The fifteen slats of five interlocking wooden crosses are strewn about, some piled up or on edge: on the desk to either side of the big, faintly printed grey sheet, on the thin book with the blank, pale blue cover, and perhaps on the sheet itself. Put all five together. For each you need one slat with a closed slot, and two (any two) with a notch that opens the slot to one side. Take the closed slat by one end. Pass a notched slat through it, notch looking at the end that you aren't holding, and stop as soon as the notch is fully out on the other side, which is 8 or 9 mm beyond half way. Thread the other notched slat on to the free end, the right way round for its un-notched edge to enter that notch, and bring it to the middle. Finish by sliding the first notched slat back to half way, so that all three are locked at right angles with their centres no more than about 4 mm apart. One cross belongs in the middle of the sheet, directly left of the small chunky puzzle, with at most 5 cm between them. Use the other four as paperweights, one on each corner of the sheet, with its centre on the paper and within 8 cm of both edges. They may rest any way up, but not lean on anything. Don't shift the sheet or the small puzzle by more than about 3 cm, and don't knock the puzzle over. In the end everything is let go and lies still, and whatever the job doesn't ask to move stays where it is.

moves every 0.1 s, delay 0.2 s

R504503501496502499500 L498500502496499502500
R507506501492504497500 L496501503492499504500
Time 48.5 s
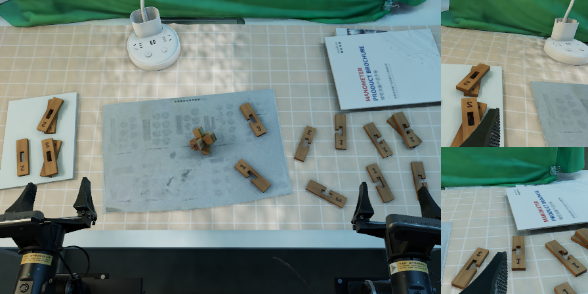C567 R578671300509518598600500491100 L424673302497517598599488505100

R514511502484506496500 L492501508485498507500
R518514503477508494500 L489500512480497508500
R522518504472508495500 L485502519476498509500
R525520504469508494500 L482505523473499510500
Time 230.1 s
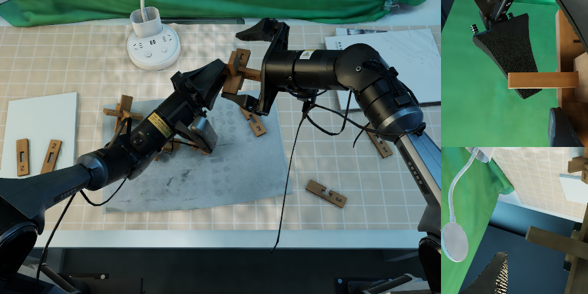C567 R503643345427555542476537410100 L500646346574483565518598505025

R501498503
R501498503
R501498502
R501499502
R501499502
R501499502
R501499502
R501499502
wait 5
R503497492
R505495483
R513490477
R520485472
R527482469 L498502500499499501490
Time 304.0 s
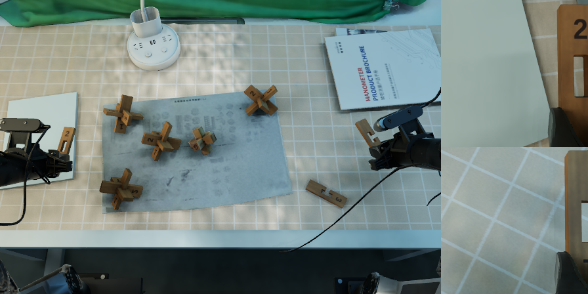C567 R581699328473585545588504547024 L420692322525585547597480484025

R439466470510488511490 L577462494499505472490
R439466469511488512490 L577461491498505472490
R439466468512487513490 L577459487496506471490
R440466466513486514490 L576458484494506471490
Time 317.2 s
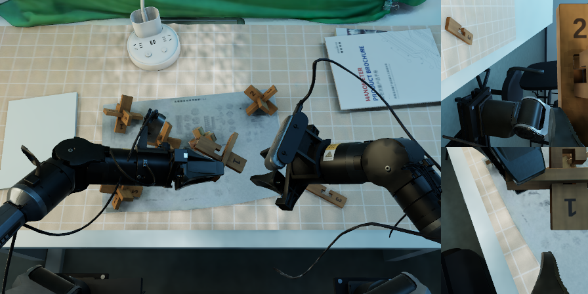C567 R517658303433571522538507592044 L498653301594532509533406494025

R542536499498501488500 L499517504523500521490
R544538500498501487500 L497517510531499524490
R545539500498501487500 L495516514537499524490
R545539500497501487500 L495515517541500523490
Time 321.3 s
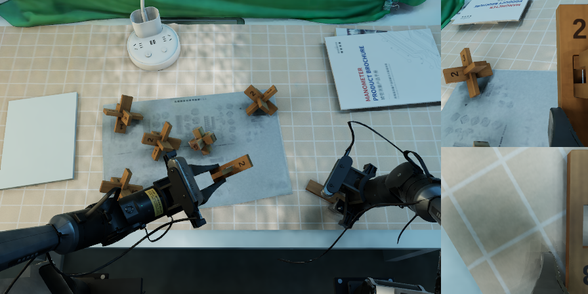C567 R563714305471594517549500587044 L498679308580535550540532414025

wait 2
R500499500
R500498499
R500498500
hold
R500498500500499500460
R500498500500499500460
R501498500500500500472
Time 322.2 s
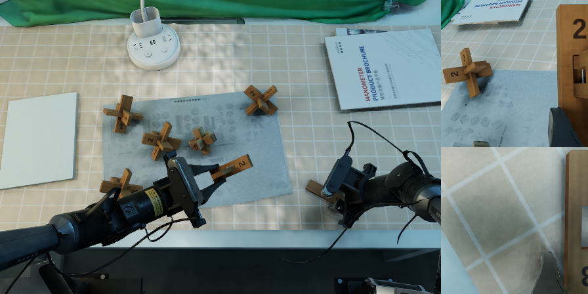C567 R563714306471594517548499587029 L498679308580535550540532414025

R500498501500500500477
R500498501500500500477
R500498501500500500477
hold
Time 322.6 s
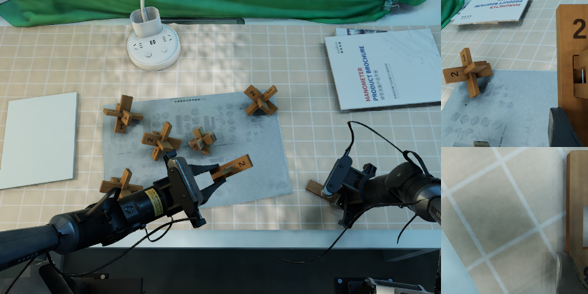C567 R563714305471594517548500588024 L498679308580535550540532414025

hold
hold
hold
hold
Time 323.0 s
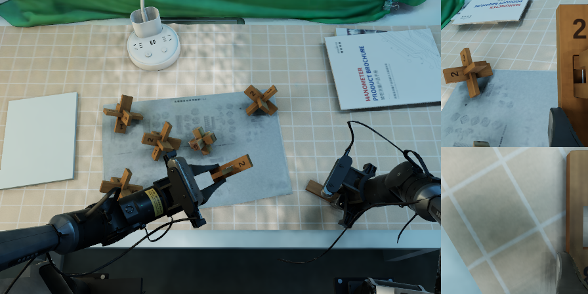C567 R563714306471594517548500588024 L498679308580535550540532414025

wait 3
R499492501501500501490
R498483502
R493470501501503503490
R489461500501506504490
R477460498501511508490
R469462497501515512490
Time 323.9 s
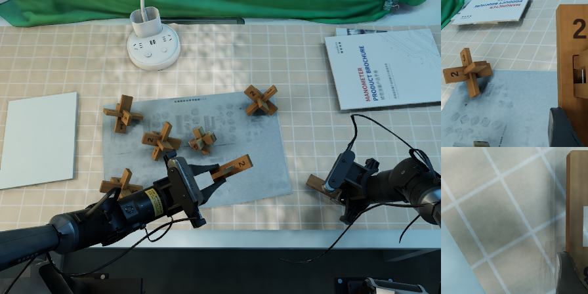C567 R561705307469593520550498587024 L498679308580535550540532414025

R457461496501520518490
R449456496501523523490
R446450496501524528490
R447447496501524530490
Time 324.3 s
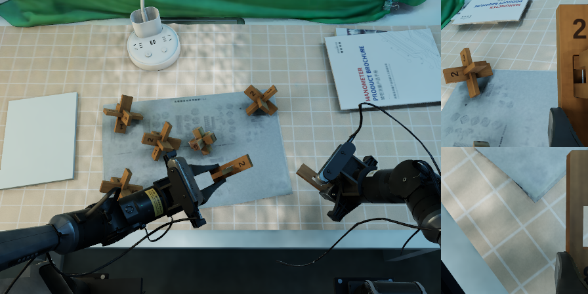C567 R549692306459587529564505576024 L498679308580535550540532414025

R451444496500522531490
R456443496499521531490
R462451498499517528490
R466459499499514525490
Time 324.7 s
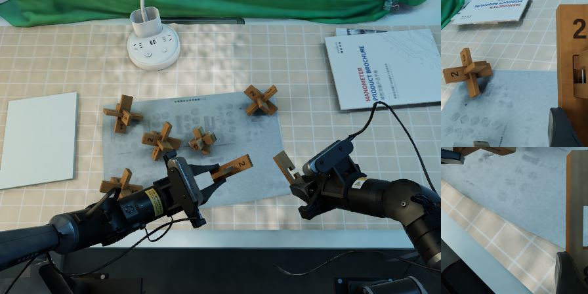C567 R531674303442571540575527560024 L498679308580535550540532414025

R470477502499510519490
R472489505499508515490
R479501507499506509490
R485511508499505505490
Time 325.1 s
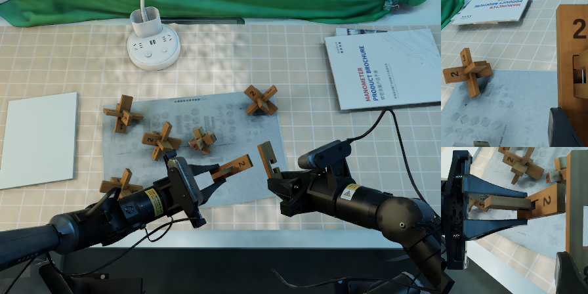C567 R520664302432556547573545552024 L498679308580535550540532414025

R492512507499504502490
R497509506
R500505505
R501505505
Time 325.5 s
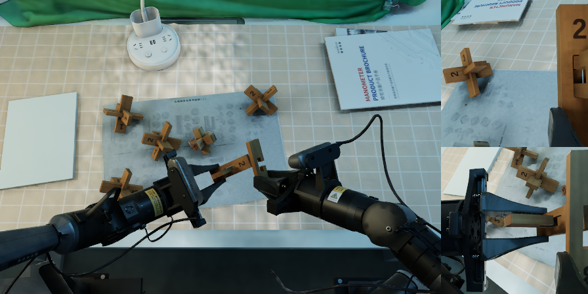C567 R516665302430553548571549550024 L498679308580535550540532414025

R501505504
R501505504
R501504503
R501503502
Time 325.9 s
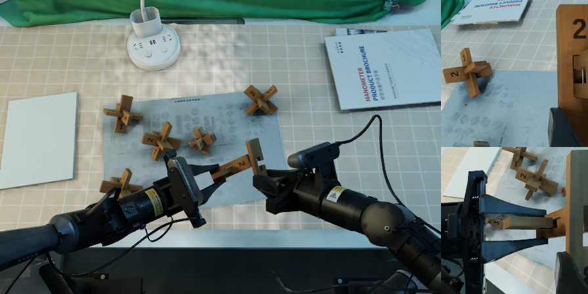C567 R516666303431553549572549549024 L498679308580535550540532414025

hold
hold
hold
hold
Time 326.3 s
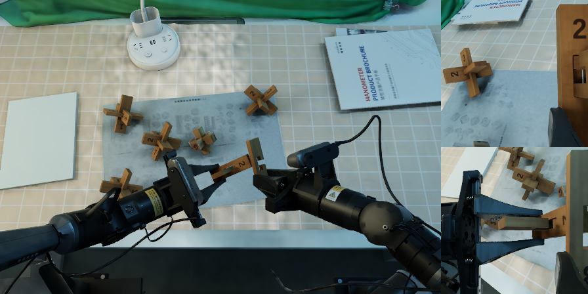C567 R516666303431553549572549549024 L498679308580535550540532414025

R499502501
R498504501
R498506501
R497507501
R496506501
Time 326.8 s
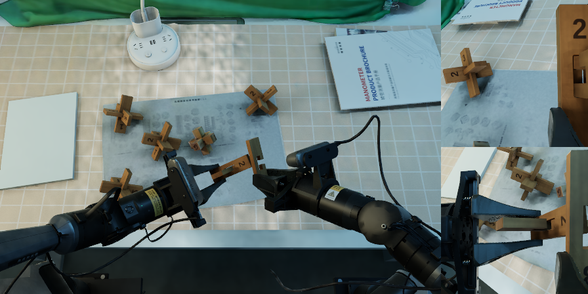C567 R516668304431553550573549548024 L498679308580535550540532414025

R495505501
R494505501
R495504501
R495504500
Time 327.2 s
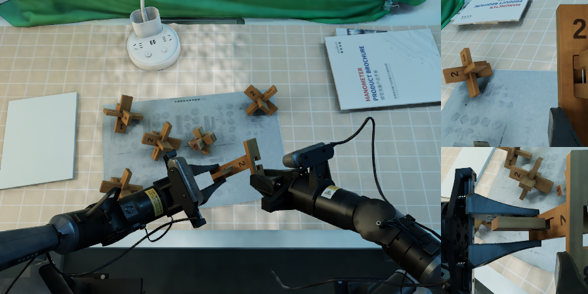C567 R515670305431553550573549548024 L498679308580535550540532414025

R496503500
R497504501
R497504501
R499504502
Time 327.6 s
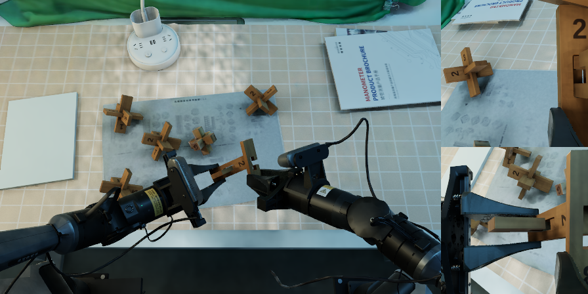C567 R514671305432553550573549548024 L498679308579535550540531414025

R500504503
R500503503 L501499498
R500501505 L502499498
R499499506 L502499498
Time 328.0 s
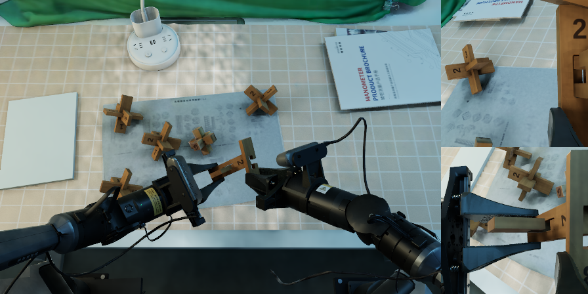C567 R513672306431553550572548549025 L497679308579536550541531414025

R499497507 L502499498
R499496507 L502498498
R499496507 L502498498
R499496506 L502498497
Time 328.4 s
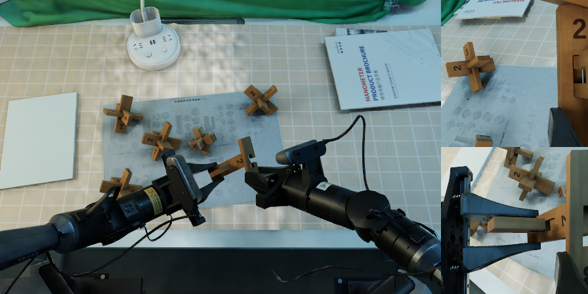C567 R513672307431553549572549549025 L497680309578536551542530414025

R500496506 L502498497
R500496505 L502498497
R500496505 L502498497
R500496505 L502498497
R500496505 L502498497
R500497505 L502498497
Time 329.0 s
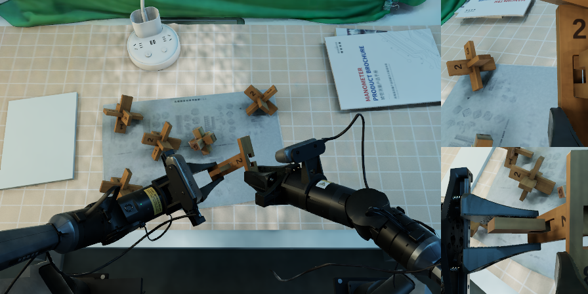C567 R513672307431553548572549549025 L497680309578536551542529414025

R500497505 L502498497
R500496506 L502498497
R499495507 L502498497
R499495507 L502498497
R500495506 L503498497
R500495506498498504490 L503498497502503500490
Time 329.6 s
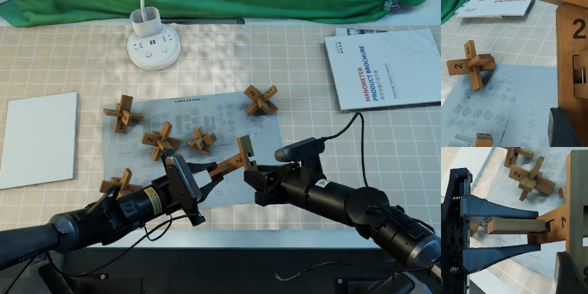C567 R512672308431554548572549549025 L497680309578536551543529414024

R499495507495496507490 L503498497502503500490
R498495506493494510490 L503498497502503500490
R498495506492493511490 L503498496502503500490
R498496504491492511490 L504498496503503501490
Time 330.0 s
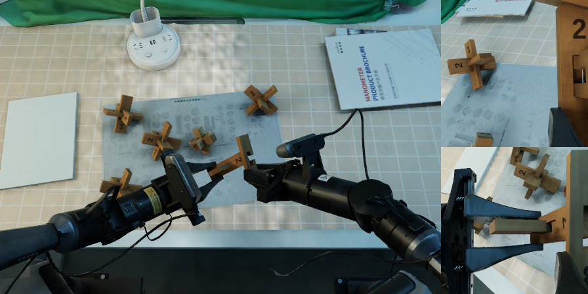C567 R512672308426552542567555550025 L497680309578536551543528414024

R498496503491491510490 L504497496503503501490
R497497501491490509490 L504497497503503500490
R497496500491490508490 L504496498502502500490
R498497500491491506490 L504495498503502499490
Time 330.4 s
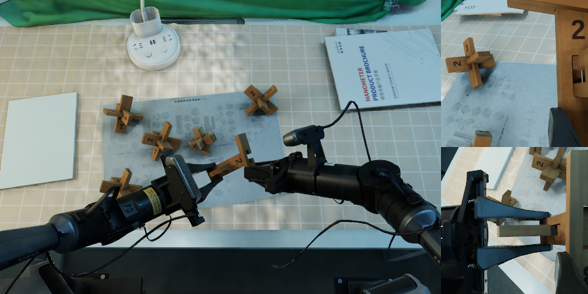C567 R512673308417548528556567549024 L496680309578537551543529414025

R498497499491491505490 L504495498503502499490
R498497497493492503490 L504495498503502499490
R498498497494493501490 L503496498
R500499498496497500490 L502498499
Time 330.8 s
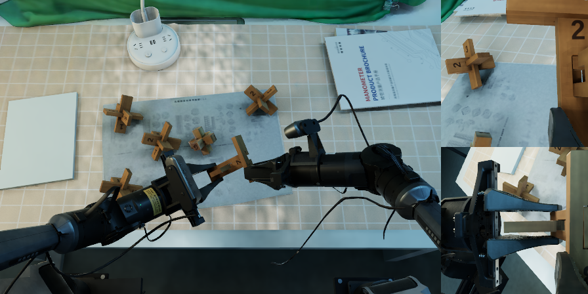C567 R511673307412546514547574548024 L497680308579536551542530414025

R501500498497499500490
R501501498
R500503499
R499505497
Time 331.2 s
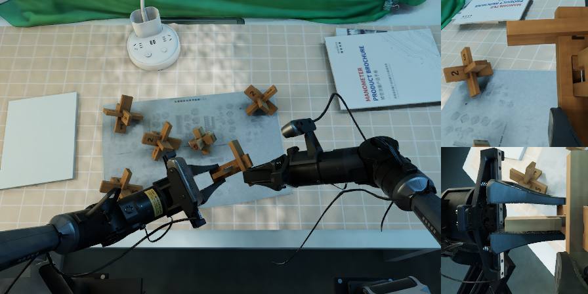C567 R511673306412547509545575548024 L498679308580535550540531414024

R498507496 L499500502
R497507497 L498500502
R496508498 L498500503
R495508498 L498500503
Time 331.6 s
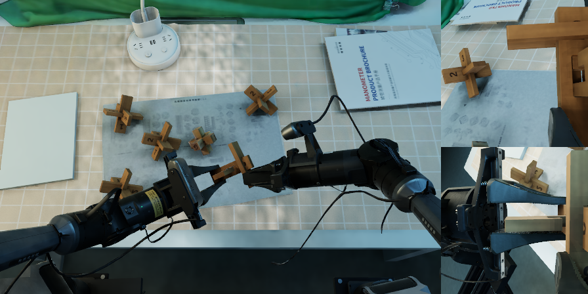C567 R510674305412546509544576548024 L498679307580535549539532414024

R496507498 L498499503
R496507498 L499499502
R496507497 L499499502
R495508497 L499499502
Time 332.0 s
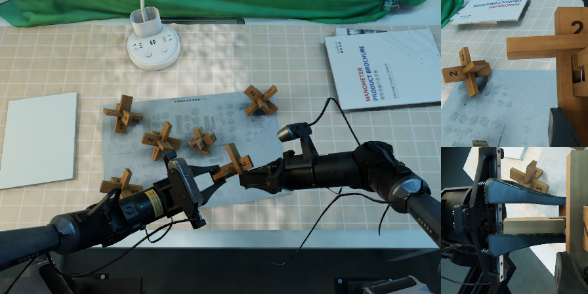C567 R509675305412546510545576548024 L498679307580535549540532414024

R494508497
R494509497
R494509496
R494509496
